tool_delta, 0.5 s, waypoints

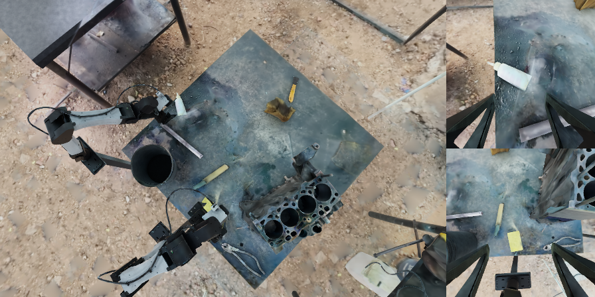R -38 934 -100, 35 88 33, 71 -1 -71, 98. L -273 1165 389, 56 75 35, 63 -12 -77, 79. Camera 1249, 0 99 16, 100 0 0

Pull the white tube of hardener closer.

R500500500500500500500 L524493525552497446501
